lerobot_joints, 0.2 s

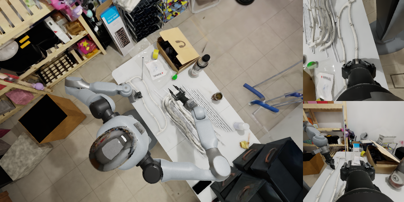R joints -152 -52 88 97 75 6 -27, 443 85 251, 3 90 -44, 100 -3 0, 42. L joints 106 -34 -20 -130 42 20 53, 230 209 16, 26 -25 -93, -91 26 -33, 14. Camera 166 -11 1401, 8 10 -99, 77 -64 0
{"right_j1.pos": -152.4, "right_j2.pos": -52.4, "right_j3.pos": 87.8, "right_j4.pos": 97.1, "right_j5.pos": 75.0, "right_j6.pos": 6.1, "right_j7.pos": -26.6, "right_grip.pos": 41, "left_j1.pos": 105.7, "left_j2.pos": -34.5, "left_j3.pos": -20.2, "left_j4.pos": -130.4, "left_j5.pos": 41.5, "left_j6.pos": 19.7, "left_j7.pos": 52.5, "left_grip.pos": 14}

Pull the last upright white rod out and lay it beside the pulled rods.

{"right_j1.pos": -156.3, "right_j2.pos": -53.8, "right_j3.pos": 89.3, "right_j4.pos": 97.6, "right_j5.pos": 75.8, "right_j6.pos": 10.8, "right_j7.pos": -24.5, "right_grip.pos": 42, "left_j1.pos": 105.8, "left_j2.pos": -34.5, "left_j3.pos": -20.0, "left_j4.pos": -130.0, "left_j5.pos": 41.5, "left_j6.pos": 19.7, "left_j7.pos": 52.8, "left_grip.pos": 0}
